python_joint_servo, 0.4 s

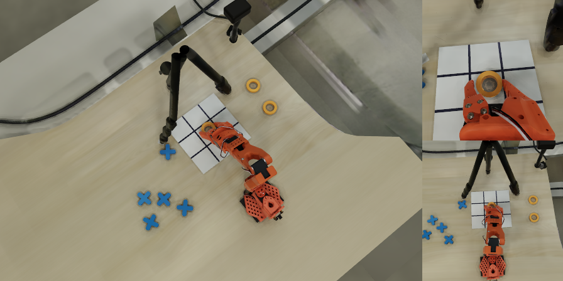R joints 6 -5 52 4 91, 240 -16 23, 64 -5 -77, -10 -100 -1, 42. Camera -36 199 1166, 21 -16 -96, -62 -78 0
arm.servo_j([0.100, -0.088, 0.914, 0.064, 1.596])
arm.gripper.move(0.042)

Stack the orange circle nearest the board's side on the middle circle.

arm.servo_j([0.111, -0.137, 0.908, 0.116, 1.594])
arm.gripper.move(0.051)
